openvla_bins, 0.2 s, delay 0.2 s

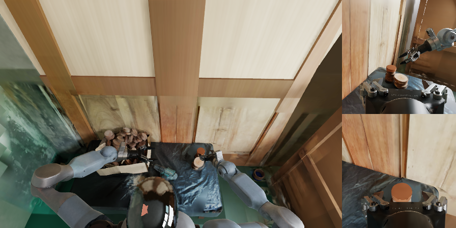R 245 279 1304, -26 -13 96, 94 -25 22, 88. L -100 263 1176, 94 7 34, 23 62 -75, 90. Camera 1296, -1 -68 -74

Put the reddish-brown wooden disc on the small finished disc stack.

done
